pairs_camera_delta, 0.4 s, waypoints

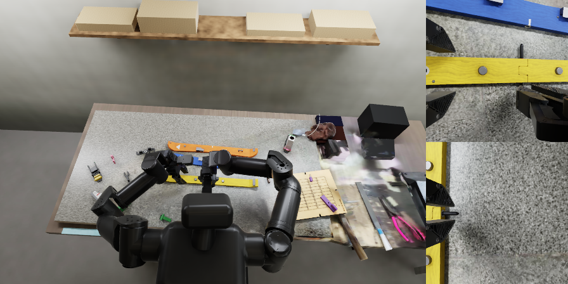R -23 234 1394, 0 48 88, -100 -5 2, 18. L -154 196 1419, 34 52 79, -7 85 -53, 56. Camera 1344, 0 -53 -85

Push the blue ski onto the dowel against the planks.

R: position x=+0 y=-2 z=-3 rotation rx=+0.1 ry=+0.0 rz=+0.1 grip=+1 | L: position x=-2 y=-3 z=-2 rotation rx=+0.2 ry=-0.1 rz=-0.1 grip=+1
